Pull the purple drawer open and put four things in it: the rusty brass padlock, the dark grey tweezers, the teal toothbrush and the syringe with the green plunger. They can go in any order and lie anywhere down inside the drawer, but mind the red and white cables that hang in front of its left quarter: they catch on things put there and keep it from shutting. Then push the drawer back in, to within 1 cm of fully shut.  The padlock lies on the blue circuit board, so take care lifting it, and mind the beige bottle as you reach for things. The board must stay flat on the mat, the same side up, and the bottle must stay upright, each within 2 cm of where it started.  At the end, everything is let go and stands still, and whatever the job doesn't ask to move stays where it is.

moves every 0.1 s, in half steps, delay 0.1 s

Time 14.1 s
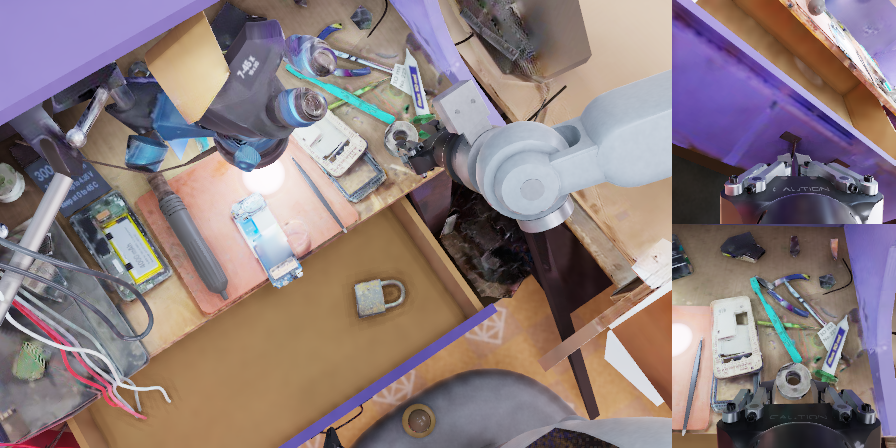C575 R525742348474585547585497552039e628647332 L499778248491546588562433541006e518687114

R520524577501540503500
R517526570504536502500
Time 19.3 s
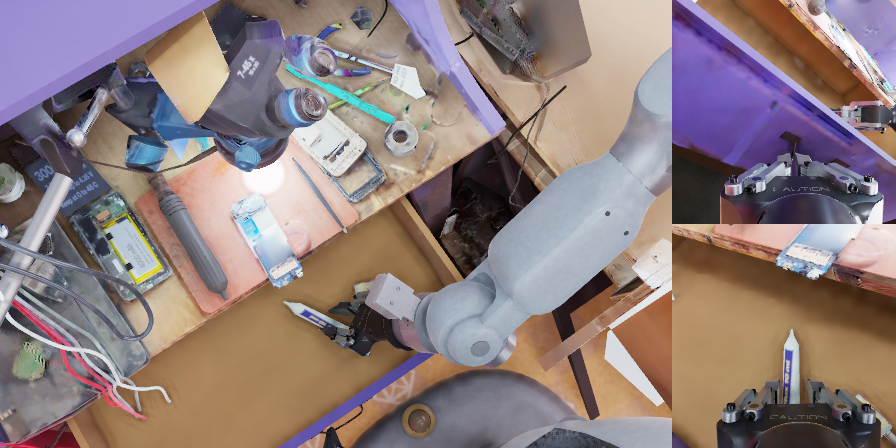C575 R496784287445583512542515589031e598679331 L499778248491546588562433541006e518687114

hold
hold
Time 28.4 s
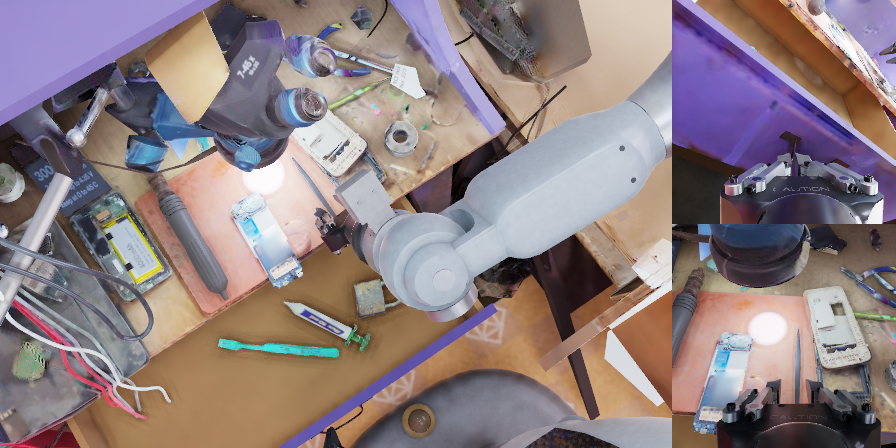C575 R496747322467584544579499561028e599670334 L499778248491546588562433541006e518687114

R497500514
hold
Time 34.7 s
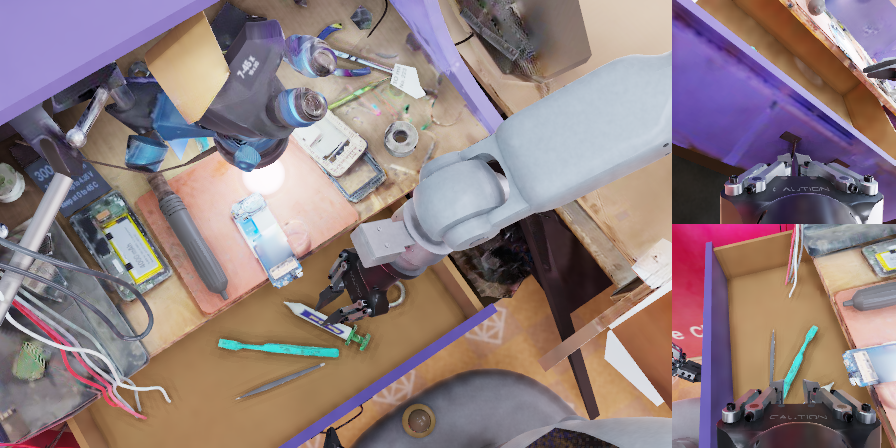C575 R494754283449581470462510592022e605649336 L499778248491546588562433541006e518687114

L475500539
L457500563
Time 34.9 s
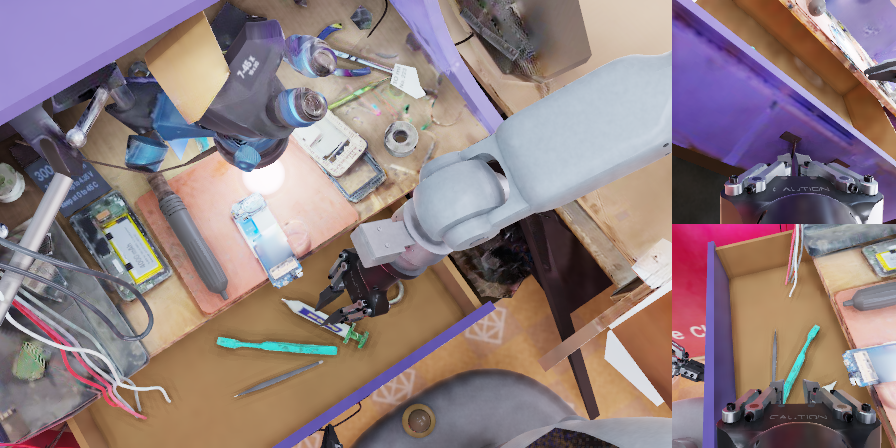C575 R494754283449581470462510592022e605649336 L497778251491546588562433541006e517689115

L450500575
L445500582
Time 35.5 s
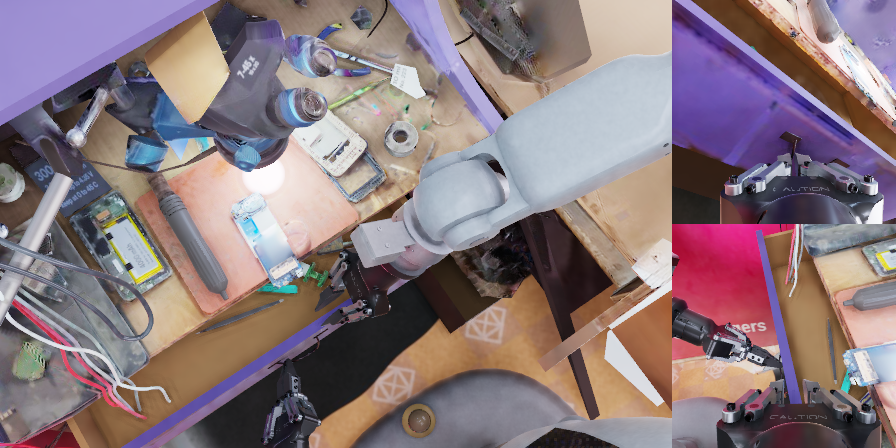C575 R494754283450581470462510592022e605649336 L481778274491546588562433541006e509708128

L449500577
L458500561
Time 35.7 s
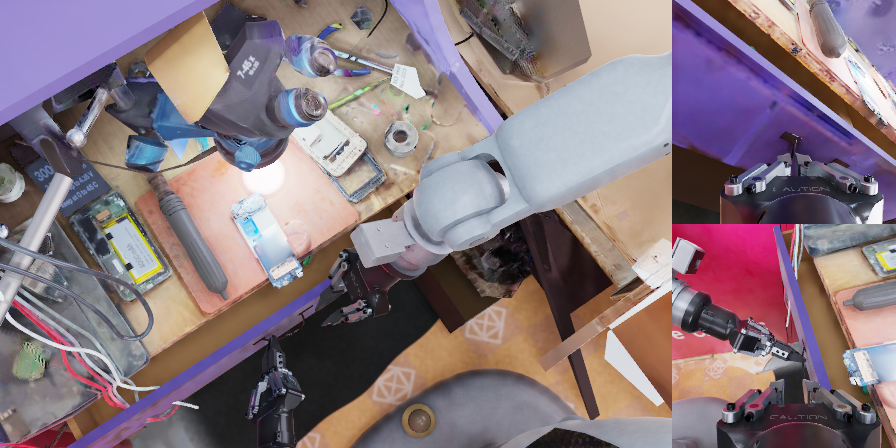C575 R494754283450581470462510592022e605649336 L476778282491546588562433541006e506714134

L464500554
L476500537
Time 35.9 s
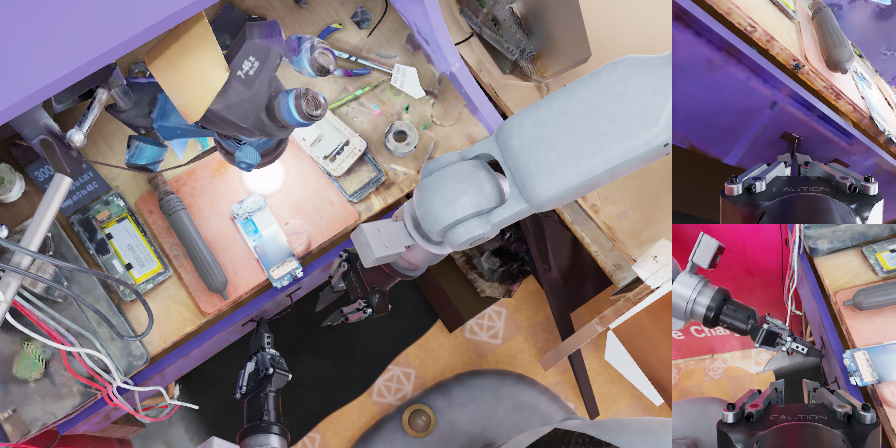C575 R494754283450581470462510592022e605649336 L472778288491546588562433541006e504718140

L481502526
L491500513
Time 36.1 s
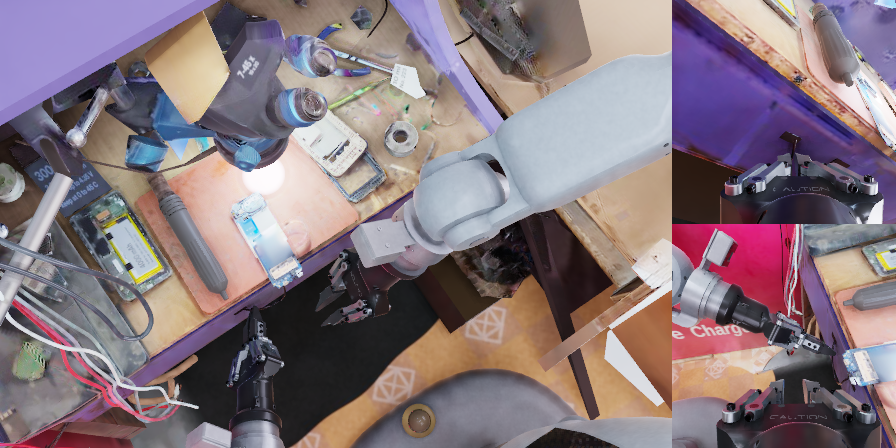C575 R494754283450581470462510592022e605649336 L470778291491546588562433541006e502720142

L496500507
L499500502
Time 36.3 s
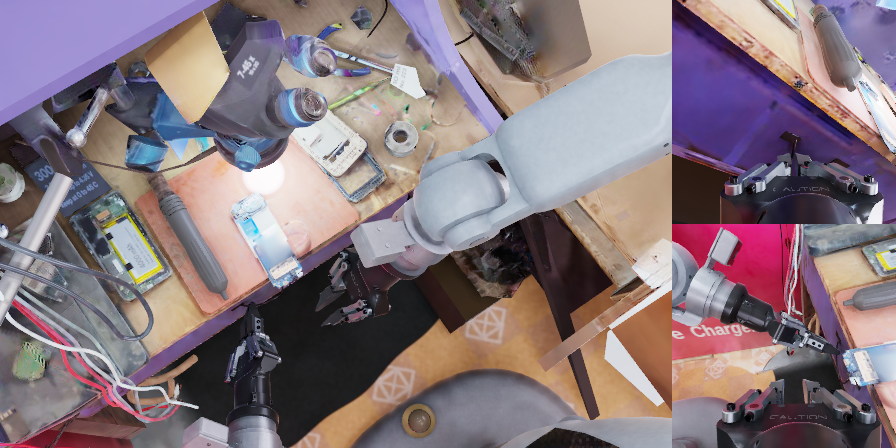C575 R494754283450581470462510592022e605649336 L469778293491546588562433541006e502721144

hold
L500500500500498500514
L501500498500498500507
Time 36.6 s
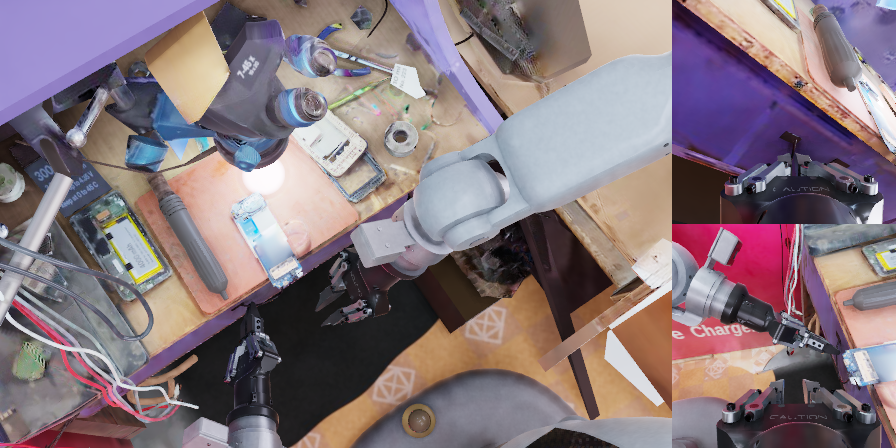C575 R494754283450581470462510592022e605649336 L469778293491546588562433541006e502721144

L502500496500500500509
L505500496
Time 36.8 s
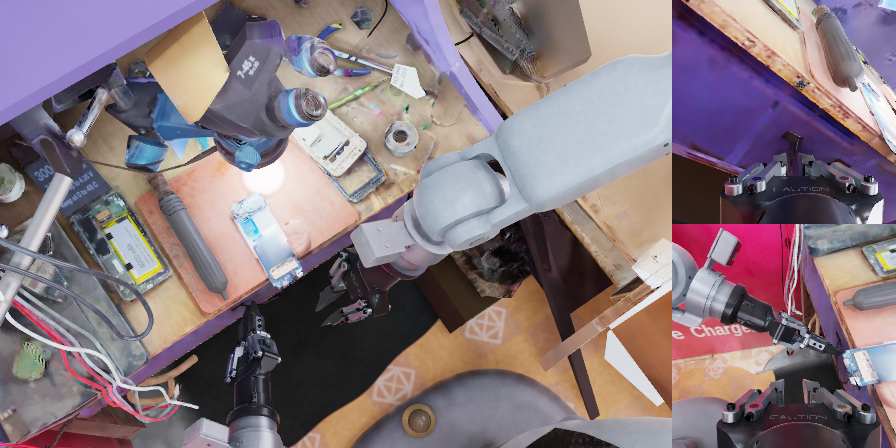C575 R494754283450581470462510592022e605649336 L469779293490546588561433542013e502721144

L514492469500500500506
L526484444500500500505
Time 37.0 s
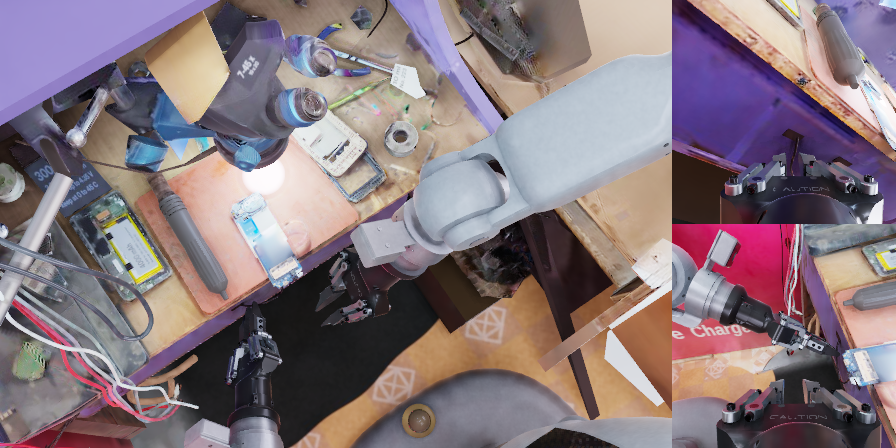C575 R494754283450581470462510592022e605649336 L470779291490546588561433542016e503720142

L521474441
L510468451
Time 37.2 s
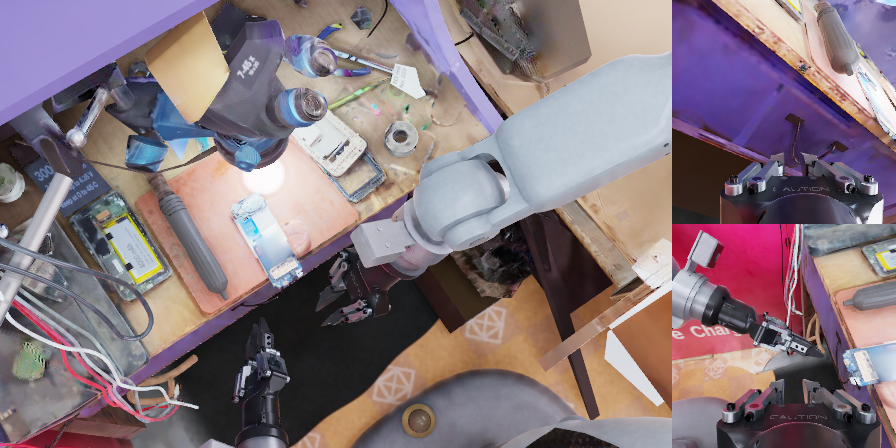C575 R494754283450581470462510592022e605649336 L472778285490547588561433543019e505716137

L502476476
L502488496
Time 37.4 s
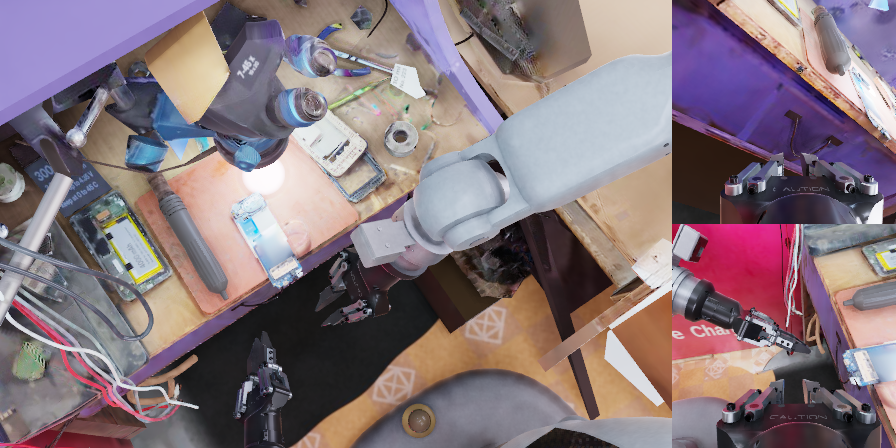C575 R494754283450581470462510592022e605649336 L473776280490547588561433543019e505713133

L498492504
L499494502
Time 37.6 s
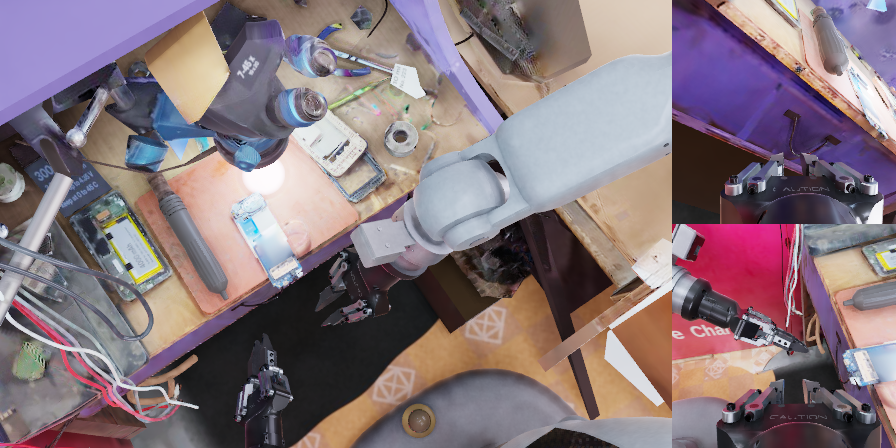C575 R494754283450581470462510592022e605649336 L473775280490547588561433542019e505712132

L499494502
L499494502
L499496502
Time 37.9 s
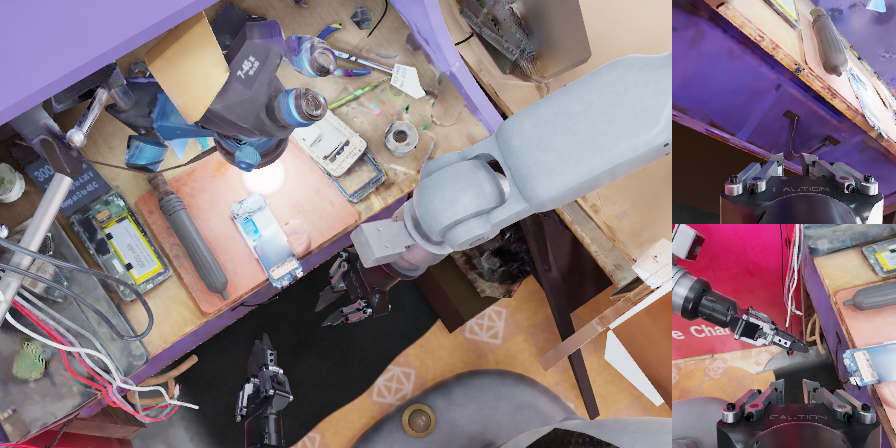C575 R494754283450581470462510592022e605649336 L473775280490547588561433542019e505712132

hold
hold
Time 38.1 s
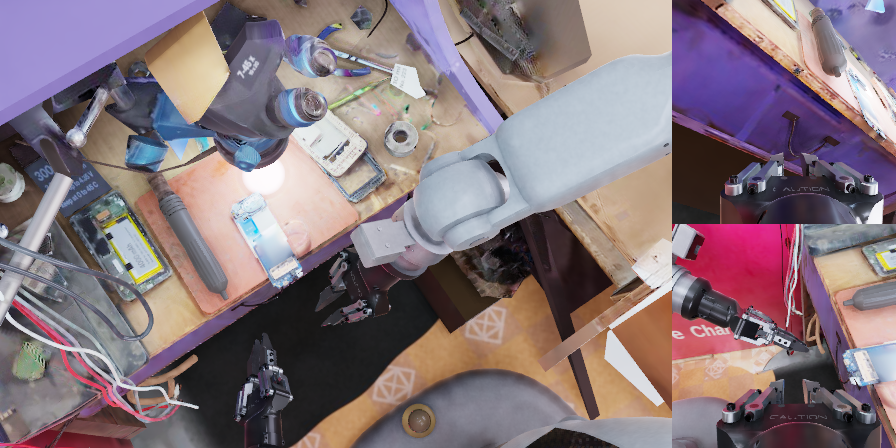C575 R494754283450581470462510592022e605649336 L473775280490547588561433542019e505712132

hold
hold
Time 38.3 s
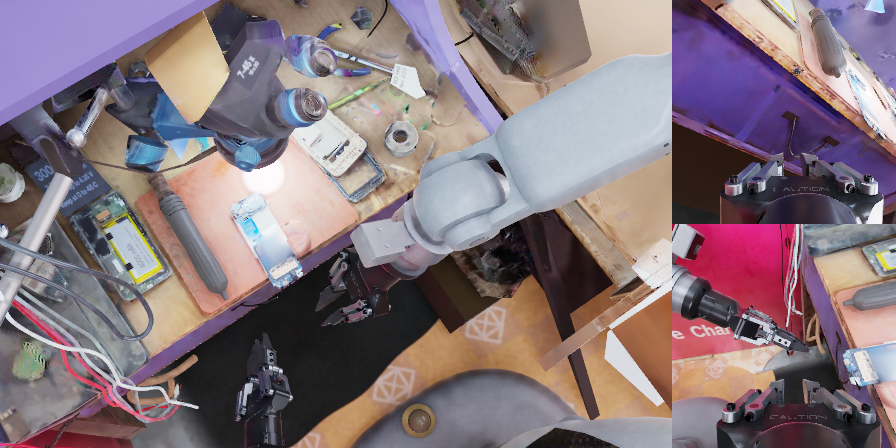C575 R494754283450581470462510592022e605649336 L473775280490546588561433542019e505712132

hold
hold
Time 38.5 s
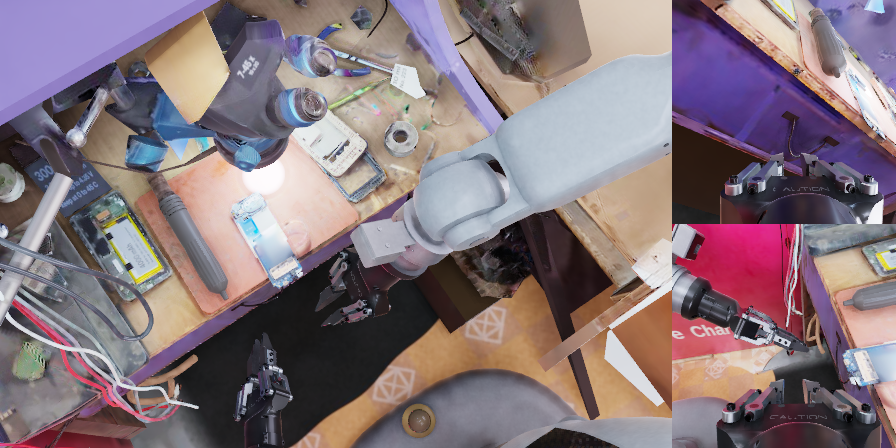C575 R494754283450581470462510592022e605649336 L473775280490546588561433542019e505712132

hold
hold
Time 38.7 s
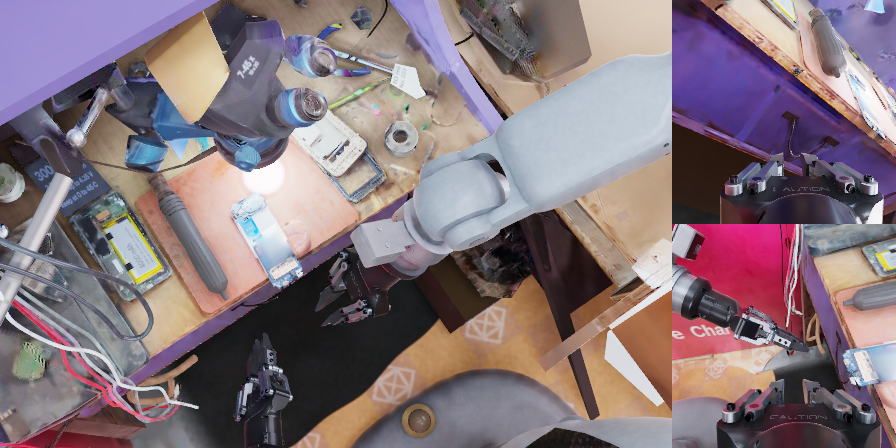C575 R494754283450581470462510592022e605649336 L473775280490546588561433542019e505712132

hold
hold
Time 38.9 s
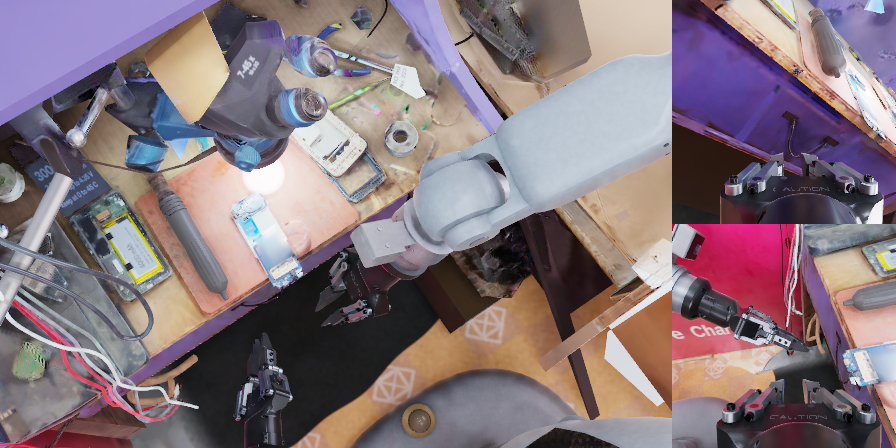C575 R494754283450581470462510592022e605649336 L473775280490546588561433542019e505712132

hold
hold
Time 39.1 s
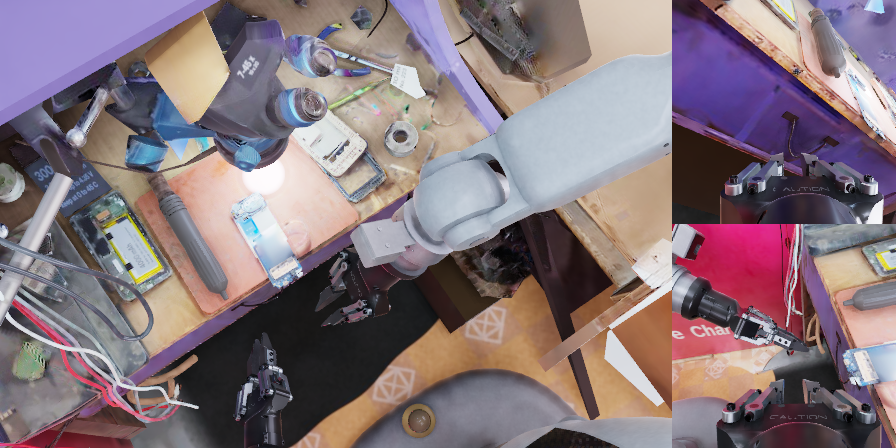C575 R494754283450581470462510592022e605649336 L473775280490546588561433542019e505712132

done
